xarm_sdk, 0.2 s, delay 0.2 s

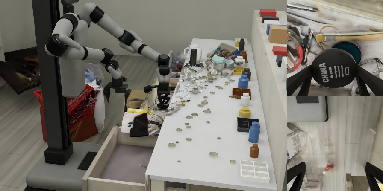R 294 -188 -37, -4 -1 -100, 100 -1 -4, 89. L 506 -5 -115, -2 0 -100, -23 97 0, 63. Camera 802 -1968 775, -19 90 -39, 98 20 0
right.set_servo_cartesian([293.6, -188.5, -36.9, -177.8, 0.5, 89.2])
right.set_gripper_position(841)
left.set_servo_cartesian([506.1, -5.1, -114.8, 179.9, -1.4, -166.9])
left.set_gripper_position(598)

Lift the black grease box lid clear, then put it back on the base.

left.set_servo_cartesian([505.2, 5.7, -127.8, 180.0, -1.7, -166.8])
left.set_gripper_position(538)
